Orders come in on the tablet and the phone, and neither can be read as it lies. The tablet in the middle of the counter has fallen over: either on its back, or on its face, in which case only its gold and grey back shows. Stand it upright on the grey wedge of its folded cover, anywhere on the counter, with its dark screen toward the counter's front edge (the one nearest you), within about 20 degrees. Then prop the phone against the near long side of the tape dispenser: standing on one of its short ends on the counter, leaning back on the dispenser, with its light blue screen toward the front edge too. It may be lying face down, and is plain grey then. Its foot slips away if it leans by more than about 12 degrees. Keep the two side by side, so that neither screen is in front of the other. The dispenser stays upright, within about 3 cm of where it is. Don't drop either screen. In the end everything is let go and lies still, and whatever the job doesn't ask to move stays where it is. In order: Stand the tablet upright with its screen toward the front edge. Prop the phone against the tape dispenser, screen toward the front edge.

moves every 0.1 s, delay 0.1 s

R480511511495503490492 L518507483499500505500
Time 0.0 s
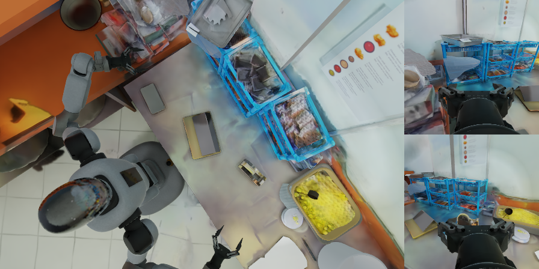C585 R540800165554524581584498445102e411816120 L432805374593529522523498403102e322815285

R461522522491505479492 L537514465498500510500
R449525530490505477487e414491564 L547513452498501511500
R450524530490506477491e403439526 L546514452498502512500e447425539
R448526530491504478488 L545522450498502514500e464419556
R443531531491501480491 L545521449498502513500
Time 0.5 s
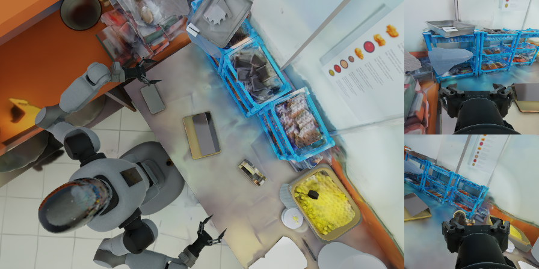C585 R517813177571508570563448442085e383800130 L455813353584549522526498404102e316792302

R443532532492497480488e471426479 L543520450497502513500
R445530531493493480491e523420427 L543517452497502513500e535444575
R449530528493489480488 L543516454498502512500e555416583
R438531534490483474491e558463424 L543517456499501512500
R425533540490475471488e557488442 L540519459499501513500
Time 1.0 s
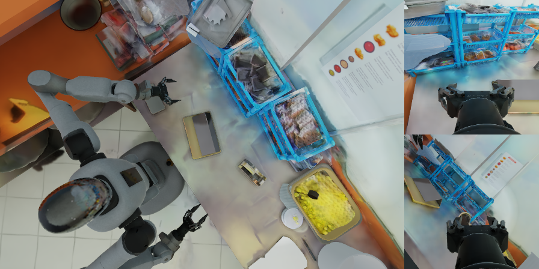C585 R498825189565496576545421458067e382775112 L478821330573566516525496403102e342753333

R418534542489468469491e549507460 L541523460499499515500e638377527
R419535540489464469488e549518468 L547524455499500515500e636427507
R426535536489462470492e555520470 L548519454499502513500
R437535531489465472489e560517471 L546515460498500511500
R452532525490471477492 L547514462498500511500
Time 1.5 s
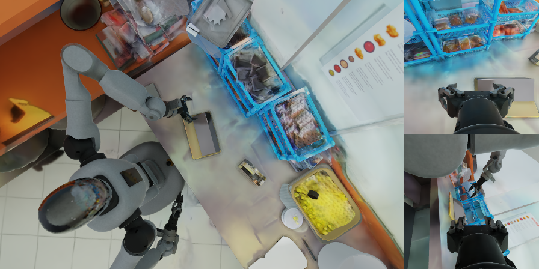C585 R468839205516493598516402491053e402778098 L498831309556582514526499403102e391718340

R467535524493480485492 L547514462498500511500
R480540523496488490500e541525495 L549513463499499510500
R490550522498494495500e537534503 L549513463498499510500e564521474
R494557521499497499500 L549513463498499511500e558532475
R499536512 L531507481498498506500
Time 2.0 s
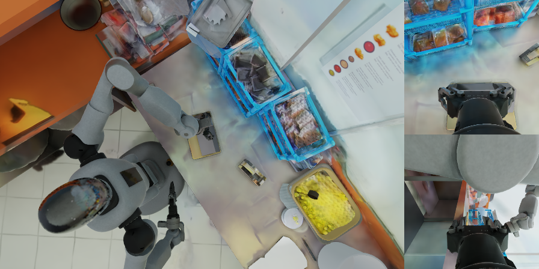C585 R457863217494500600500400500046e420790095 L521839287536593510526500403102e425720328

R501511504e505508503 L515500496
L502500505
hold
hold
hold
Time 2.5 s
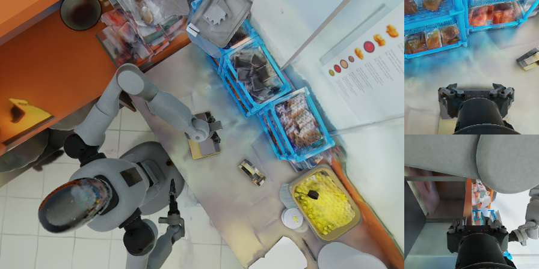C585 R457864217494500600500400500046e422795098 L524839287536593510527500404102e432727326

L497520500
L496539500
L490543499e504538509
L489534497e499537512
L481517494500499499500
L472505491500498500500
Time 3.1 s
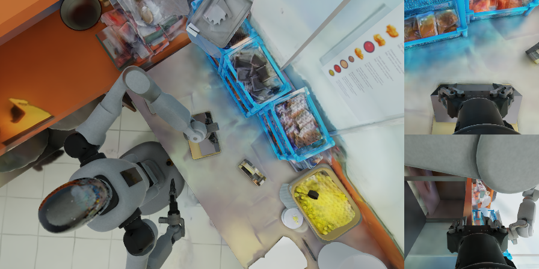C585 R457864217494500600500400500046e422795098 L519856286536593511528500404102e431737330

L464500490500497500500
L457501488500495500500e483509514
L452502486499495501500e483513515
L453503482498495502500
L455501482499495501500
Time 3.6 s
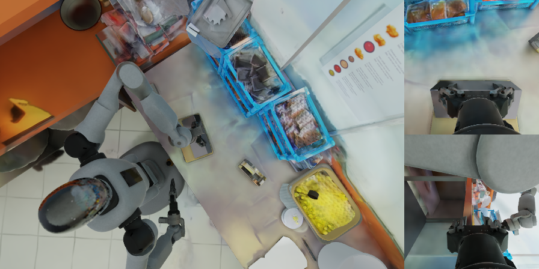C585 R457864217494500600500400500046e422795098 L500855282535592515538500407102e425741335

L456501481500495501500
L455502481500497501500e494512506
L456503480e494513505
L463503481
L471501485
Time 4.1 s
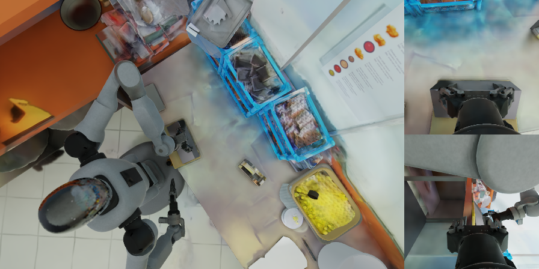C585 R457864217494500600500400500046e422795098 L479855274535592517543500410102e422744337

L484501493
L493502497
L498501500
L498501500
L498501500
L498501500
L498501500
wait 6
R498500515 L507477503
R495500531500501500500 L514453507
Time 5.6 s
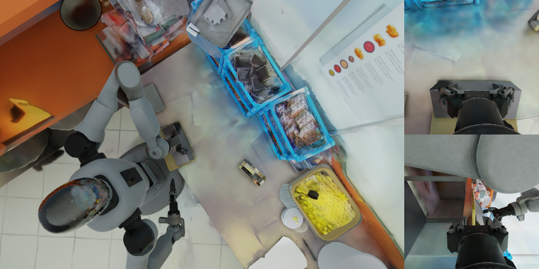C585 R457865219494501600500400501046e422797099 L475854273532593516543501410102e418742339

R495496535 L515451515499505497500
R497495531e502512508 L504464522499511496500
R499497528e506512506 L484485533499518496500e419499527
R498496528 L471499540499524495500e393511525
R499496517501500500474 L460509543498526496500
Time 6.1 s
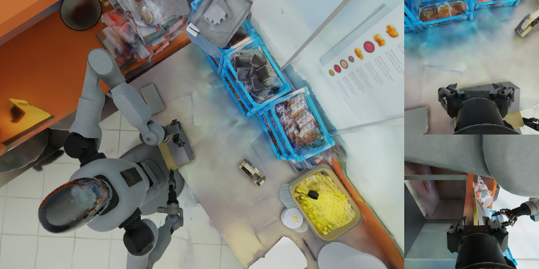C585 R455865234495501600500400501046e421803103 L472840287540591505517498401102e389737345

R499496506501500500474 L461509542498526496500
R499499501500500500463 L460510545498525497500
R499499501500500500475 L462510548498525496500e419500473
R499499501500500500488e506498497 L460510553499528496500e425522469
R499500500500500500490e507498496 L452514557498531497500e457479476
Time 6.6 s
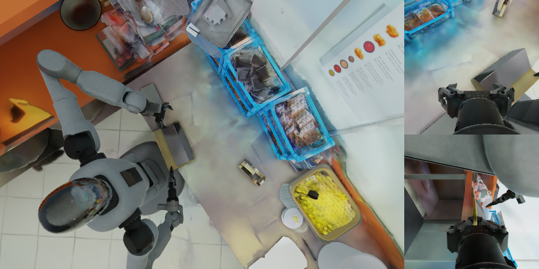C585 R455864236496500600500400500011e421803103 L456843306545588484473497404102e345740342

R500494500498500504490 L447517558498536496500e484459484
R500487500496500508490 L436519569500539497500e494463489
R502479500494500512490 L431520576501536499500e496486495
R503475501493500515490e517476480 L444517573501529498500
R507469502491499519490e529472477 L460512562500526496500
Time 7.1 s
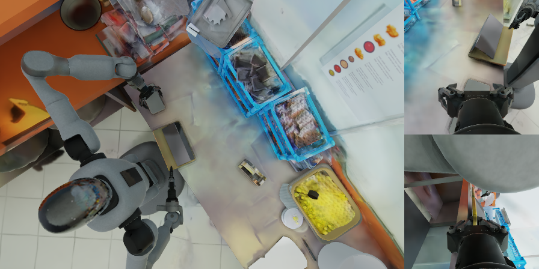C585 R457855237495509599523403510011e426796098 L429851331530583453419497442102e338735338

R508466503490498522490 L464511557500525496500
R511465505490498522490 L482505539501511496500e518494509
R513466507490498522490e555473484 L495501521503504500500e507500504
R517468509489497522490e570474488 L500500504
R520470511489496522490 L502498504
